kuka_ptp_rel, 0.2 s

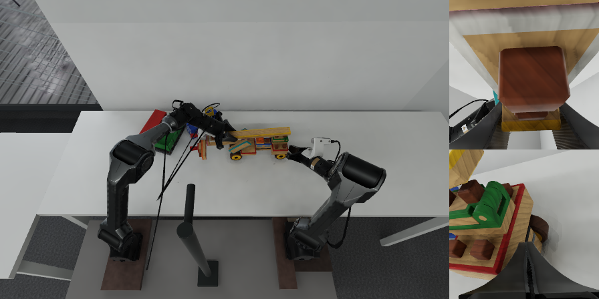R joints -32 102 -29 -73 -55 48, 351 -318 82, 79 42 -44, 26 -89 -38, 0. L joints -27 121 -96 -57 53 -93, 381 -75 134, 4 -77 -63, 100 5 1, 31. Camera -175 -37 889, 54 0 -84, 0 -100 0

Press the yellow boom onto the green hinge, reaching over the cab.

L: PTP_REL {A1 -0.17, A2 0.18, A3 -1.26, A4 1.86, A5 0.79, A6 -1.34}
L: GRIP(0.0)
